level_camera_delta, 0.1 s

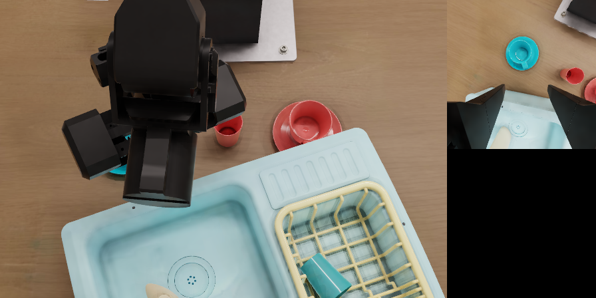R -84 631 259, -22 96 14, 88 13 47, 60. Camera 787, 0 93 36, 100 0 0

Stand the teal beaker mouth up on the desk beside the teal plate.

R531456480498486510492
